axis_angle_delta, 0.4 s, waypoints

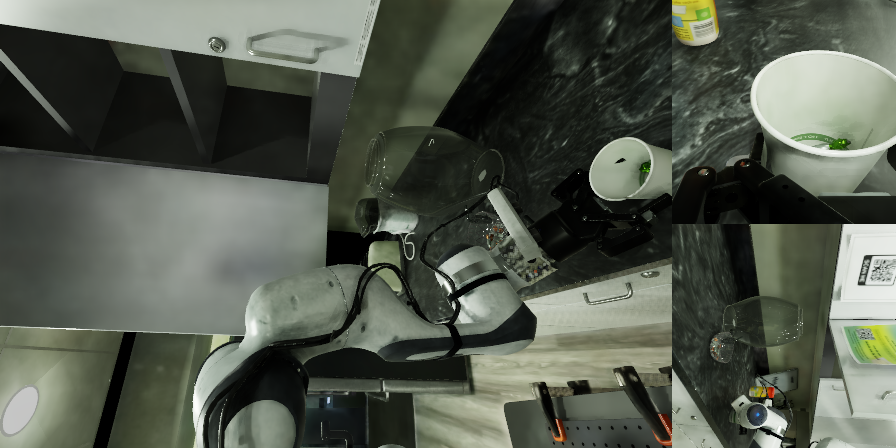R 435 -324 61, 22 -88 -41, -97 -25 1, 88. Camera 131 -597 552, 54 83 -13, 0 -16 -99

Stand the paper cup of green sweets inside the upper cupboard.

position: 0.7 -0.5 -1.4; rotation: 0.71 0.00 0.70 1.4; gripper: 8.8
